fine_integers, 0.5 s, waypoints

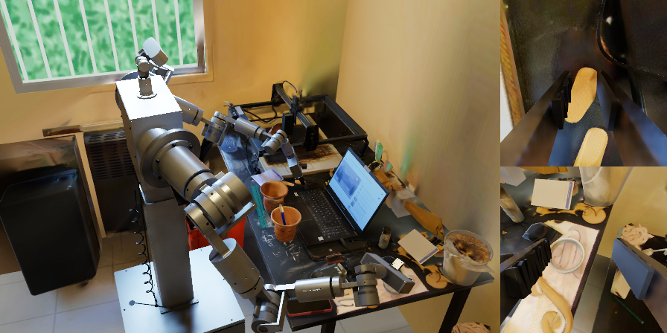R 647 -652 144, 76 20 -62, 25 -97 0, 60. L 675 141 15, 38 -13 -91, -31 -95 0, 23. Camera -259 -1455 1356, 31 77 -56, 93 -37 0
64726,-65221,14411,-27039,-3473,-13193,5964,67454,14086,1524,29709,-4740,6250,2322

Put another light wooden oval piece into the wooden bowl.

64737,-65222,14422,-27029,-3696,-13096,5986,66037,14221,4368,29705,-4753,6253,2066
